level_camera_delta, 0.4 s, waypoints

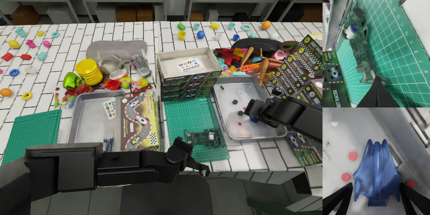R 409 563 276, 20 93 32, 85 0 -53, 75. L 98 562 145, 47 68 56, -29 72 -63, 0. Base. Camera 579, -1 87 49, 100 1 0

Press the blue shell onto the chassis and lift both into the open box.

R503500501500500500476 L499502499500500500500 B500500500
